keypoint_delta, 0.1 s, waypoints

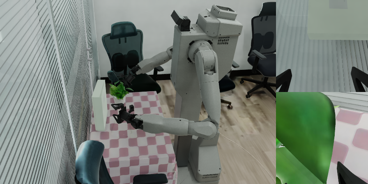R -152 1274 1915, -64 58 -50, -52 15 84, 40. L -167 1094 1379, -78 4 63, 5 100 0, 89. Camera 1384, 0 56 83, 100 0 0

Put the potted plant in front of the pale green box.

R466514473500499498496499505 L500501500500503500500494500
